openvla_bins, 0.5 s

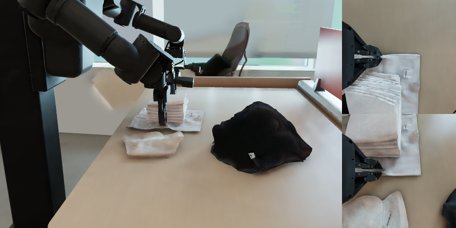R -33 37 1391, 3 88 48, -15 48 -87, 9. L 10 -49 1669, -4 99 9, -15 9 -98, 9. Camera 478, 0 -96 -29

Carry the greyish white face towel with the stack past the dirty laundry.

128 83 119 152 130 124 0 126 87 106 104 126 131 0
